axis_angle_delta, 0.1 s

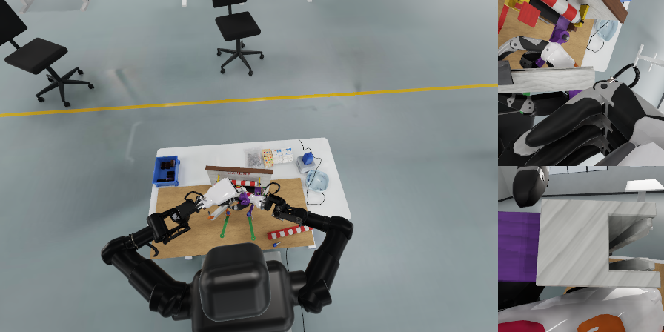R 358 68 329, -37 91 -18, 93 36 -9, 22, tips -25 122 188, -26 166 195, -32 130 140, -50 131 137, -69 135 136. L 362 6 419, 15 -65 -75, 32 -68 65, 29, tips 25 122 190, 26 171 195, 33 132 138, 50 134 137, 68 137 134. Camera 8 -25 1314, 49 -1 -87, -2 -100 0

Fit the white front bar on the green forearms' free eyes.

right position: 0.0 0.1 0.4; rotation: 0.36 0.66 -0.66 2.2; gripper: 0.0; index: 0.0 0.0 0.0
left position: -0.1 0.6 0.3; rotation: 0.81 0.58 -0.07 0.4; gripper: 3.6; thumb: 0.0 0.1 0.0; index: 0.0 -0.1 0.0
